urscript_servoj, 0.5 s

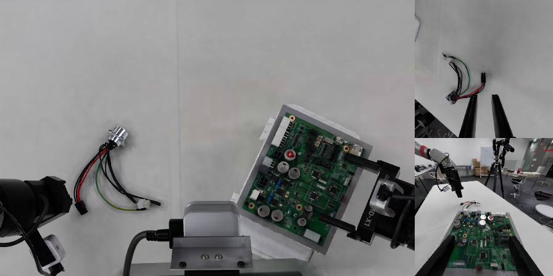R joints 21 -32 -8 -105 64 -65 -19, 186 -202 200, 43 85 -30, 89 -45 0, 87. L joints 1 50 -19 -108 -122 -57 51, 190 258 71, 6 -35 -93, -37 86 -35, 22. Camera 124 2 1175, 15 -1 -99, -4 -100 0
servoj([0.3587, -0.5590, -0.1406, -1.8308, 1.1161, -1.1328, -0.3278]) # right
rq_move(0) # right
servoj([0.0145, 0.8712, -0.3266, -1.8795, -2.1298, -0.9977, 0.8951]) # left
rq_move(191) # left

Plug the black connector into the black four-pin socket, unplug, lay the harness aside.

servoj([0.3582, -0.5430, -0.1367, -1.8046, 1.1209, -1.1305, -0.3545]) # right
servoj([-0.0078, 0.8211, -0.3596, -1.8292, -2.1847, -0.9719, 0.8934]) # left
rq_move(196) # left
